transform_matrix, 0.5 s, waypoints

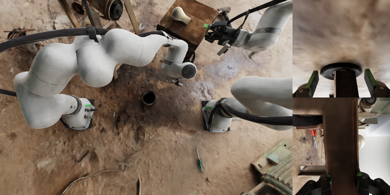R 437 -313 248, 30 95 -3, 0 3 100, 43. L 311 -255 6, 47 -18 -87, 37 93 1, 91. Camera -81 2 809, 20 1 -98, 2 -100 -1
right matrix: -0.954 0.004 0.299 0.437 0.299 0.031 0.954 -0.313 -0.006 0.999 -0.031 0.248; gripper: 0.043
left matrix: -0.804 0.369 0.466 0.311 0.323 0.930 -0.178 -0.255 -0.499 0.007 -0.866 0.006; gripper: 0.091

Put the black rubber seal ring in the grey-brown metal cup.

right matrix: -0.955 0.062 0.290 0.445 0.295 0.113 0.949 -0.304 0.026 0.992 -0.126 0.264; gripper: 0.003
left matrix: -0.803 0.367 0.469 0.312 0.321 0.930 -0.179 -0.256 -0.502 0.006 -0.865 0.006
